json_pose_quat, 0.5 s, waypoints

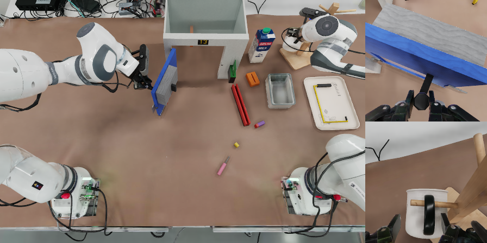R 712 -553 157, 58 -17 -80, -29 -96 -1, 62. L 402 182 210, -1 -42 -91, -100 -4 3, 23. Camera -89 21 1043, 35 1 -94, 0 -100 -1
{"right": {"position": [0.712, -0.553, 0.157], "rotation": [0.044, 0.937, -0.139, 0.317], "gripper": 0.062}, "left": {"position": [0.402, 0.182, 0.210], "rotation": [0.157, 0.707, -0.675, 0.143], "gripper": 0.023}}

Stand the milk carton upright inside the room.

{"right": {"position": [0.648, -0.493, 0.203], "rotation": [0.174, 0.918, 0.149, 0.324], "gripper": 0.085}, "left": {"position": [0.410, 0.193, 0.210], "rotation": [0.150, 0.711, -0.672, 0.143], "gripper": 0.000}}
